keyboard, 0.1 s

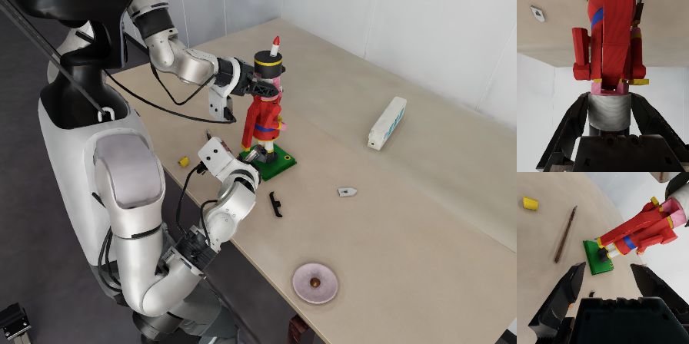R -19 529 597, 12 35 93, 68 -71 18, 69. L 17 416 702, 74 50 45, -53 2 85, 56. Camera 624, 0 69 73, 100 0 0

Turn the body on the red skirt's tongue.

L> e4 x10
